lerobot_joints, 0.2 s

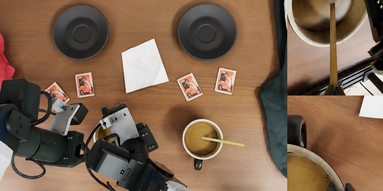R joints 62 110 65 -16 19 31, 251 113 58, 50 24 -83, 44 -90 1, 10. L joints 6 89 59 -80 27 12, 189 193 133, -25 -49 -83, 5 -87 50, 4. Camera 265 32 718, 10 7 -99, 1 -100 -6
{"right_j1.pos": 61.9, "right_j2.pos": 110.5, "right_j3.pos": 64.6, "right_j4.pos": -16.0, "right_j5.pos": 19.4, "right_j6.pos": 31.1, "right_grip.pos": 11, "left_j1.pos": 6.0, "left_j2.pos": 89.4, "left_j3.pos": 59.1, "left_j4.pos": -79.7, "left_j5.pos": 26.5, "left_j6.pos": 11.9, "left_grip.pos": 5}

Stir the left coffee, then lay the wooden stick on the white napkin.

{"right_j1.pos": 61.9, "right_j2.pos": 110.5, "right_j3.pos": 64.6, "right_j4.pos": -16.0, "right_j5.pos": 19.4, "right_j6.pos": 31.1, "right_grip.pos": 0, "left_j1.pos": 6.2, "left_j2.pos": 84.8, "left_j3.pos": 56.7, "left_j4.pos": -75.4, "left_j5.pos": 26.8, "left_j6.pos": 8.0, "left_grip.pos": 0}
